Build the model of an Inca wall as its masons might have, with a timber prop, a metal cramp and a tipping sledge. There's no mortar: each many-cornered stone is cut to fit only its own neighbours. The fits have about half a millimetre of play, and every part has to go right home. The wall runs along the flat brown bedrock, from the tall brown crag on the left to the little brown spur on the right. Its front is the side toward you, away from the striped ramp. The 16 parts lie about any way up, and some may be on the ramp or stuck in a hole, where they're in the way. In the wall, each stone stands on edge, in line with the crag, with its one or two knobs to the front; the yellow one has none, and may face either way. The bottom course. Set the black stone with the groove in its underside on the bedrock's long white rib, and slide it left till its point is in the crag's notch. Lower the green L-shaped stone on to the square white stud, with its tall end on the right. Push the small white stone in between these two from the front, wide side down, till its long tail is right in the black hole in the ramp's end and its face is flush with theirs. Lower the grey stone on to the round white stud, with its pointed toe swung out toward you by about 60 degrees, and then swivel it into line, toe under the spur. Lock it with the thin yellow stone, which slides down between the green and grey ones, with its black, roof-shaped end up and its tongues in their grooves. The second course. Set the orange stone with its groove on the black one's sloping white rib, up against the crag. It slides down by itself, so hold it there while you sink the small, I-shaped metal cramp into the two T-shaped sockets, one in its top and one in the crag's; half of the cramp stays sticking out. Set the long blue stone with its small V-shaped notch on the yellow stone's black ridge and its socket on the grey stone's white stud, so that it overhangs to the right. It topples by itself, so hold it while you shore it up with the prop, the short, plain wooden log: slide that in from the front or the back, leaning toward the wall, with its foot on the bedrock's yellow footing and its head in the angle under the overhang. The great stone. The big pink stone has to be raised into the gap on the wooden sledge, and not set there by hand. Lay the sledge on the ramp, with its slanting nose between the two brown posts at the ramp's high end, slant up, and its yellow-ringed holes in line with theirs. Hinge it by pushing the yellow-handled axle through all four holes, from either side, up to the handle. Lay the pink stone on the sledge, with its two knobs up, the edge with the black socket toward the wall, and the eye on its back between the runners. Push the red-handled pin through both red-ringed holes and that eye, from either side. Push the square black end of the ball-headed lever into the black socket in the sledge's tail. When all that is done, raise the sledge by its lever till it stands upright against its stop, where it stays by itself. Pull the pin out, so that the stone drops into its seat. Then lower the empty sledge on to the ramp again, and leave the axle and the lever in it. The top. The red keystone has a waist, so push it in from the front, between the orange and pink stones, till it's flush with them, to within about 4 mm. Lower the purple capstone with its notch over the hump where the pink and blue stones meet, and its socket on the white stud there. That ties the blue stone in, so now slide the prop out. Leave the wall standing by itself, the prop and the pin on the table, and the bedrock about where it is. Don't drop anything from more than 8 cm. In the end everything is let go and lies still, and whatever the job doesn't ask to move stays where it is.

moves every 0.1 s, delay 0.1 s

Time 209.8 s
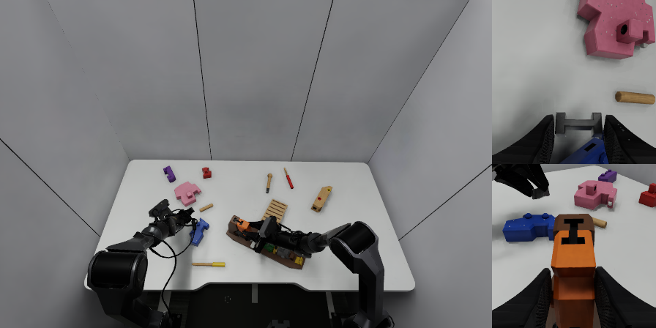C550 R505722356415531543545500589030 L443728368505581558579461547036

L487510493502509515490
L483511494504511518490
L481509496506512521490
L481509497507513521490
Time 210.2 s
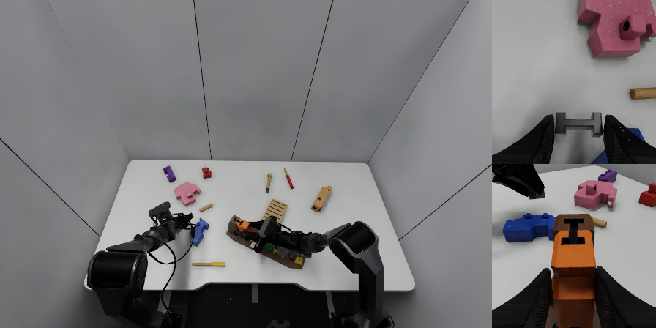C550 R505722356415531543545500589030 L440730367501579561589471536036

L483509497507514522490
L485508496507515522490
L488512497505513519490
L490514497504510515490
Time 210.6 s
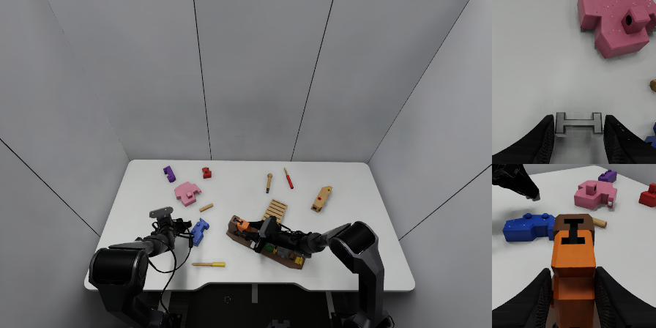C550 R505722356415531543545500589030 L436732366494574567597489521036

L492515498503507511490
L494512498503505508490
L495511499502503505490
L495511499502501504490
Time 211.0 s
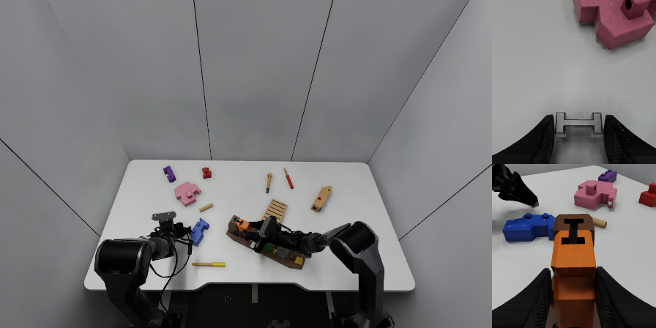C550 R505722356415531543545500589030 L435735365493572569599498513036

L496511499
L496512498
L496510498
L497507498
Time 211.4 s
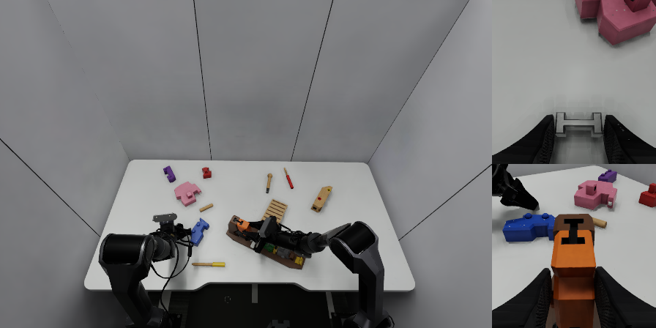C550 R505722356415531543545500589030 L434738365491571570599500512036

L497504498
L497503498
L497503498
L497503498
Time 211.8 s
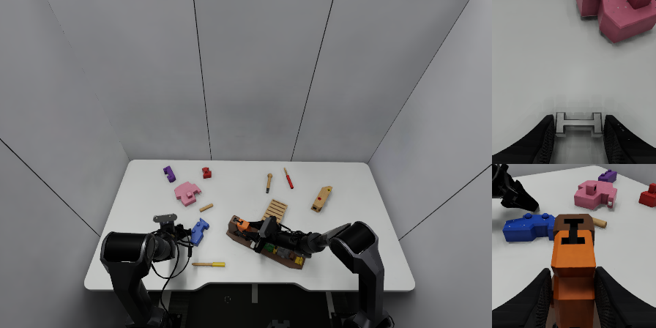C550 R505722356415531543545500589030 L434739365491571570599500512036

L498503498
L499502499
hold
hold
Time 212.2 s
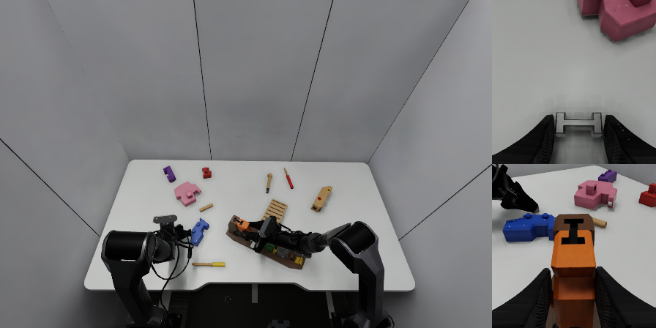C550 R505722356415531543545500589030 L433739365491570571599501512036

hold
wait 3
L500501499499500499526
L500501499499500499526
L500501499499500500521
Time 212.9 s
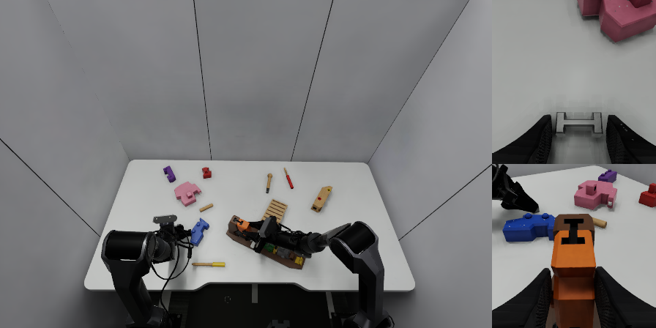C550 R505722356415531543545500589030 L433739365491570571599501512048

hold
hold
hold
hold
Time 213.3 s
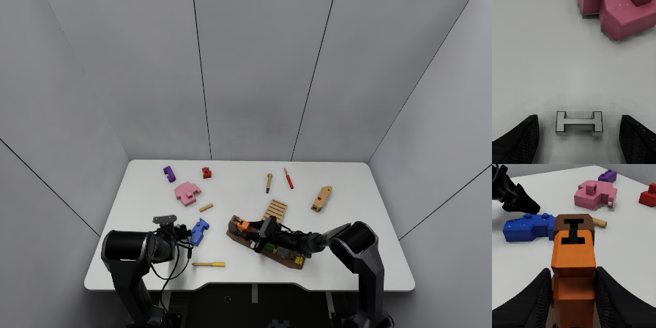C550 R505722356415531543545500589030 L433739365491570571599501512060

L503490493499501499500
L506480485499501498500
L511473488496502495500
L514472494493504492500
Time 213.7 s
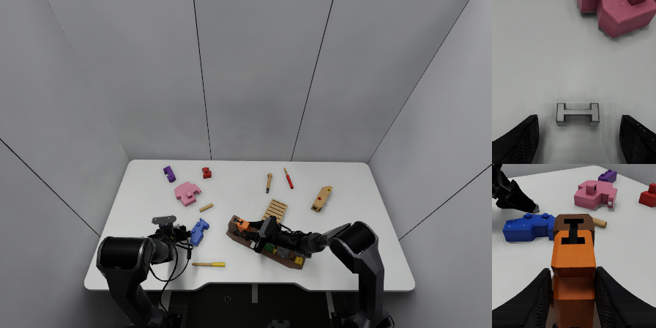C550 R505722356415531543545500589030 L434737363492572569599500512060

L514473492487505492500
L512473489484504493500
L504471494485502497500
L497469500488501499500
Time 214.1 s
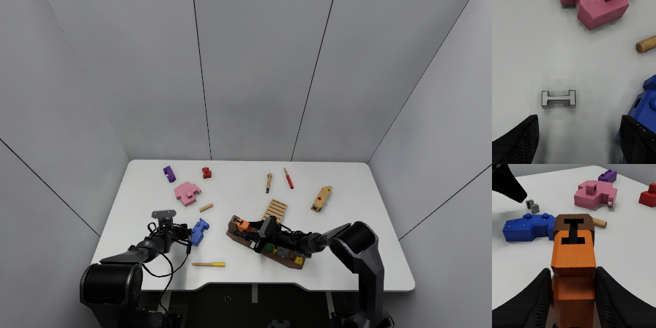C550 R505722356415531543545500589030 L439729358502582557599492507060

L490478506486499502500
L487488507482499503500
L489500507484498503500
L491507506487498503500
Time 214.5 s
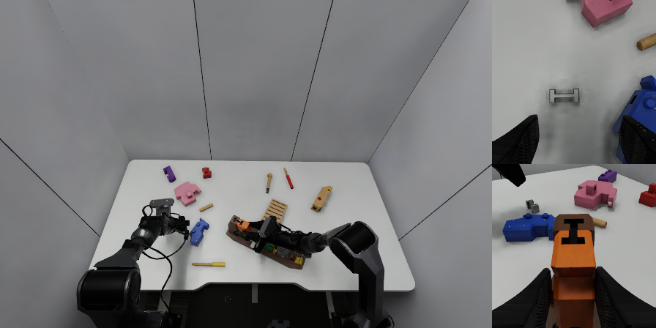C550 R505722356415531543545500589030 L437723359501591541600495509060

L493509506491498502500
L494507507494499501500
L495505507495499501500
L496504507496499501500
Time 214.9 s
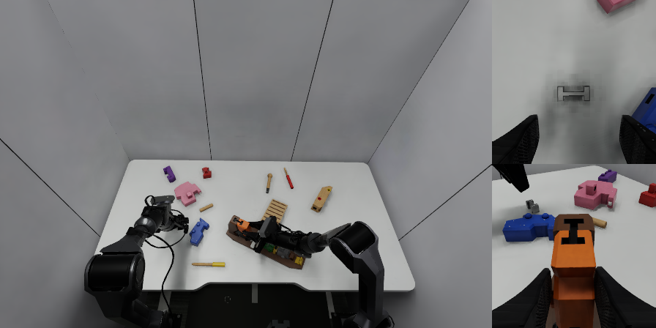C550 R505722356415531543545500589030 L435727360499595530599498510060

L496504507496499501500
L496503507497499501500
L497501506
L497498505
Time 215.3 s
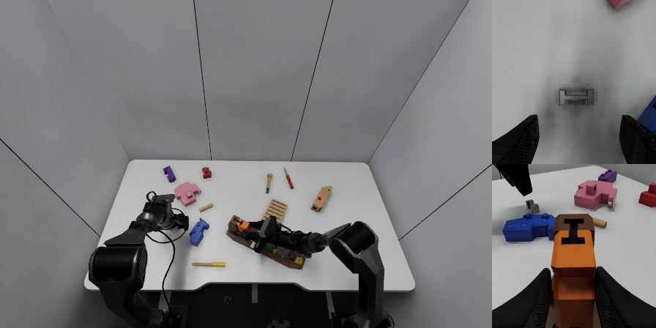C550 R505722356415531543545500589030 L434729361498597525599499511060

L498497504
L498497504
L498497504
L498497504
L498498503
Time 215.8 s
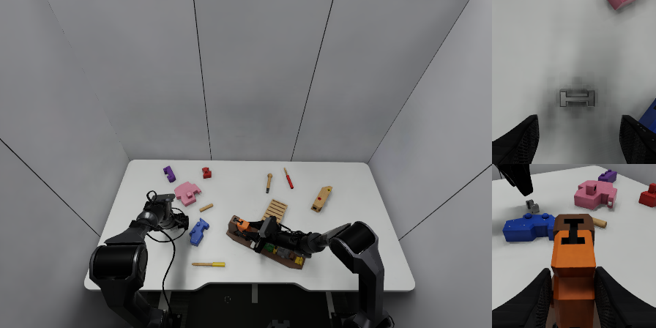C550 R505722356415531543545500589030 L434729361498597525599499511060

L499499502
hold
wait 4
L500508502
L500515504
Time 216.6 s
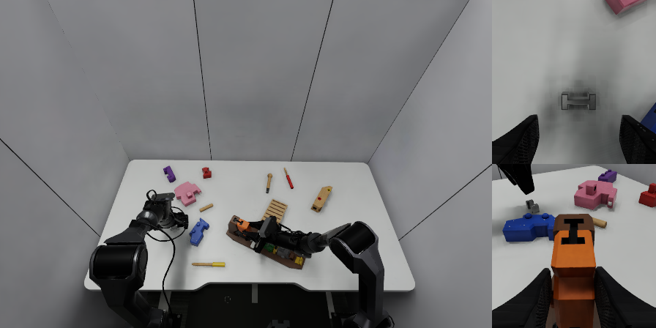C550 R505722356415531543545500589030 L434729362497597525599500511060

L500513505
L500513505
L500512505
L499512505
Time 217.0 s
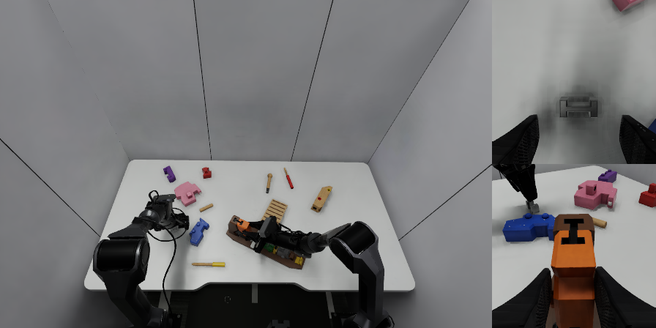C550 R505722356415531543545500589030 L434732363497597524599500512060

L500509503
L500508502
L500508502
L500510502
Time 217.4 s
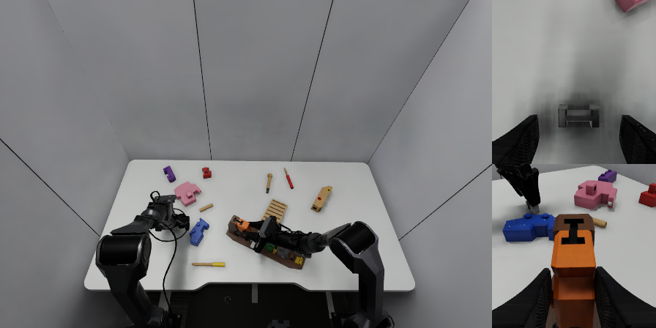C550 R505722356415531543545500589030 L434736364497597525599500512060

L500510502
L500509501
L500506500
L500504500
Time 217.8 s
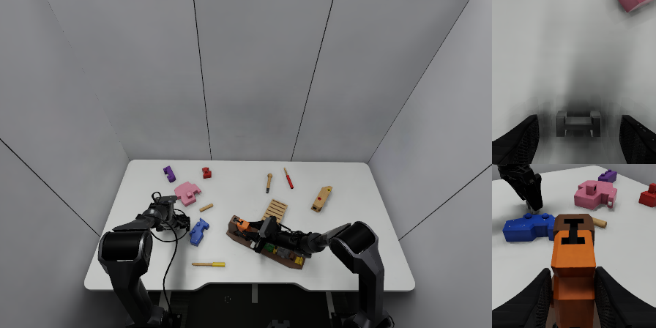C550 R505722356415531543545500589030 L433738365497597525599500511060

L500502499
L500502499
L500502499
L500502499
L500502498
